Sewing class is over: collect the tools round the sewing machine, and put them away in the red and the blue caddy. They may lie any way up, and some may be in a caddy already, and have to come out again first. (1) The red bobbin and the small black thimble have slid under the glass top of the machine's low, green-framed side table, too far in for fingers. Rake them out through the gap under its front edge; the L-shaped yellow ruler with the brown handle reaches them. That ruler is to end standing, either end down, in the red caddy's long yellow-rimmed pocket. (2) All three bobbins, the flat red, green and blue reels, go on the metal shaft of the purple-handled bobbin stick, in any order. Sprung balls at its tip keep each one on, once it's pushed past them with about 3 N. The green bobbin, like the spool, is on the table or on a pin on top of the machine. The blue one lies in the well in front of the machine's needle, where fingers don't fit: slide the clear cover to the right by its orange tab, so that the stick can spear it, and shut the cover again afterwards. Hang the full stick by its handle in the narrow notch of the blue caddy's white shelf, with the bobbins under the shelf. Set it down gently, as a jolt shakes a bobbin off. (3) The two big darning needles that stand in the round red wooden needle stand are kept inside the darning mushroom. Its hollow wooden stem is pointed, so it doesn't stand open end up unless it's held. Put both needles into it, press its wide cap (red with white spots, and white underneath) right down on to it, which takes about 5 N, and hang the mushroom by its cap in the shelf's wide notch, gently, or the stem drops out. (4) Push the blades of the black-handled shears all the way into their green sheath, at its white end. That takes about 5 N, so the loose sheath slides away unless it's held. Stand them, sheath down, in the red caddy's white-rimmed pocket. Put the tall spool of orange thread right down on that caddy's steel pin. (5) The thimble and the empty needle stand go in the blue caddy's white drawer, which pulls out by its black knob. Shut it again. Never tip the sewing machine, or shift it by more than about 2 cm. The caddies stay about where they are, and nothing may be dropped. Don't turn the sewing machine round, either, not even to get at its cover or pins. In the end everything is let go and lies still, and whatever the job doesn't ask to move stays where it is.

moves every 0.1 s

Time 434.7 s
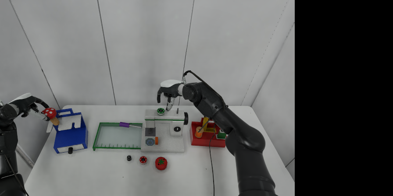C543 R519655402458586473447500585052e572619325 L390649385545588516464502593059e395645301

hold
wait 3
L505500501500500499490
L508501501
L508502500
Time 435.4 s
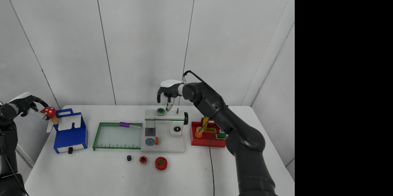C543 R519655402458586473447500585052e572619325 L390647386545587518462501593059e395645301

L508502500
L509503501
L507503500
L505503500
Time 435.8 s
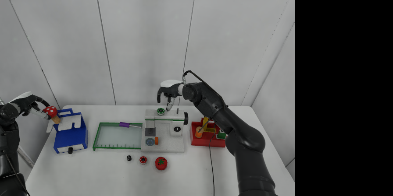C543 R519655402458586473447500585052e572619325 L392647386545587518462501593059e396646301

L503505500
L502507500
L502508500
L502509500
